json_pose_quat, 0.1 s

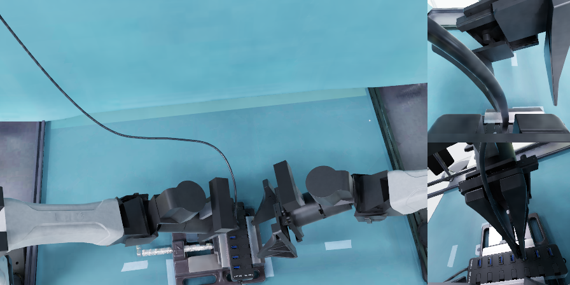R 23 -71 101, -11 90 -42, 94 -5 -34, 74. L 59 -22 85, -1 -86 -51, -100 2 -1, 6. Camera -150 45 963, 42 -5 -91, -12 -99 0
{"right": {"position": [0.023, -0.071, 0.101], "rotation": [0.463, -0.671, -0.512, -0.272], "gripper": 0.074}, "left": {"position": [0.059, -0.022, 0.085], "rotation": [0.352, 0.606, -0.622, 0.349], "gripper": 0.006}}

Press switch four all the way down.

{"right": {"position": [0.013, -0.065, 0.100], "rotation": [0.467, -0.664, -0.520, -0.266]}, "left": {"position": [0.048, -0.018, 0.095], "rotation": [0.355, 0.608, -0.614, 0.357], "gripper": 0.000}}
